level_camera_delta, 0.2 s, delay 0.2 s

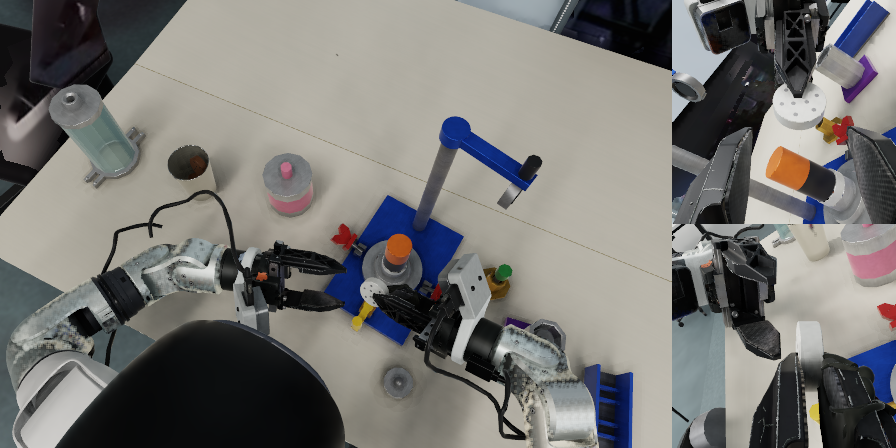R 57 561 154, -82 27 50, 56 47 68, 10. L 0 564 167, 98 -4 -17, -6 84 -54, 49. Camera 697, 0 92 40, 100 0 0

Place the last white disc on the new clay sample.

R498496499501500502493 L501500498498500499501
